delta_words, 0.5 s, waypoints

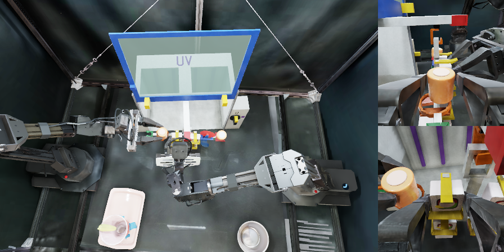R -39 802 289, -6 31 95, 100 8 4, 37. L -100 780 306, 100 7 -4, -5 4 -100, 37. Camera 1000, 1 92 39, 100 -1 0

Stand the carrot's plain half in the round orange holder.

R near 1 tipaway 0 close 37 L right 1 down 11 away 4 tipnear 1 ccw 1 tipleft 2 close 37
